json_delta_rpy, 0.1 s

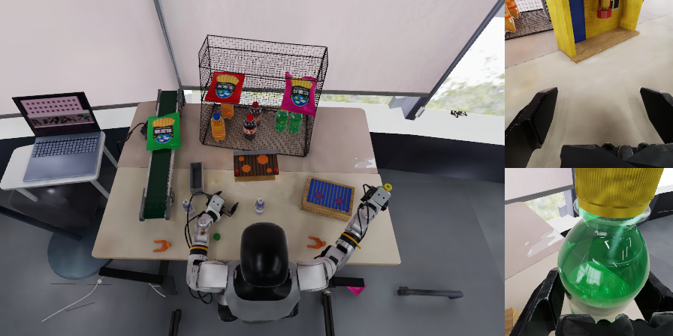R 341 -488 102, 69 -63 -35, -68 -73 -2, 58. L 358 121 30, 80 -54 -27, -57 -82 -4, 82. Camera -146 44 1126, 51 -2 -86, -1 -100 2

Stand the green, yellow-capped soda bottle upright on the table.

{"right": {"position": {"x": 0.8, "y": 0.8, "z": -4.9}, "rotation": {"roll": 0.2, "pitch": 0.1, "yaw": -0.1}, "grip": 0.21}}
